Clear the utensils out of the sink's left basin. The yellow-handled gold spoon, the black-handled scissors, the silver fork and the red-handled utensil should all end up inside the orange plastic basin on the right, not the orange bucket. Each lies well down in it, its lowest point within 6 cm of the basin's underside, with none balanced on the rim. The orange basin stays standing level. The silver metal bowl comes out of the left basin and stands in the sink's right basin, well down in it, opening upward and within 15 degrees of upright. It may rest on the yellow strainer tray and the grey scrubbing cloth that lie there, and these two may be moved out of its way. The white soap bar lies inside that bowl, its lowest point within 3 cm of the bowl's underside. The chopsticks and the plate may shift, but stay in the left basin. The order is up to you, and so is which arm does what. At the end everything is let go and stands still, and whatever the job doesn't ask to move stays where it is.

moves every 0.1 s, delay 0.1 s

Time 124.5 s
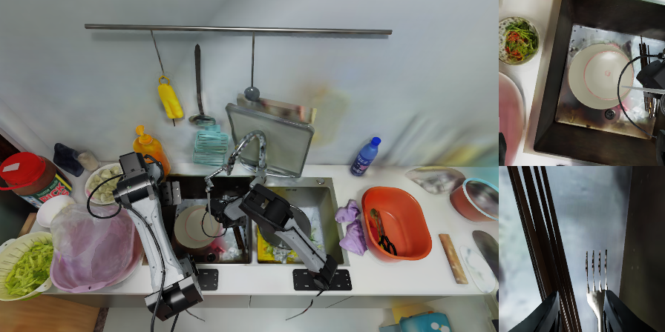C555 R492782367515592537597480510031 L434684342491592539598500521098

hold
hold
hold
R501501515501502505470
R501503529502504510470
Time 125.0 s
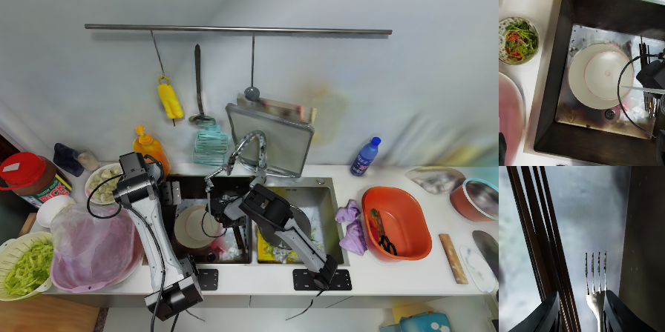C555 R491782368515591538598480509020 L434684342491592539598500521098

R504508534501504510490
R506514528498503509500
R501520513497500506500
R497521502496498504500
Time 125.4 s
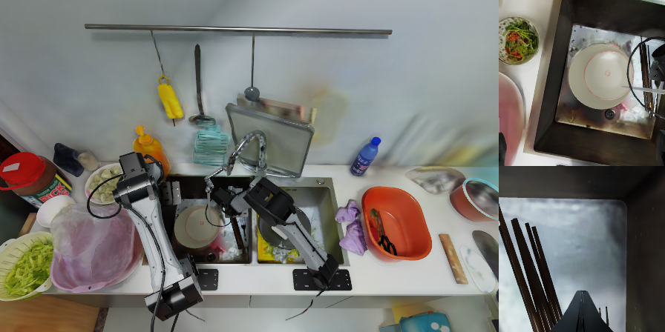C555 R493785382507590542600491501000 L434684342491592539598500521098

R496521496496497502500
R495521496497498502500
R495520496497498502500
R496520496497498502500
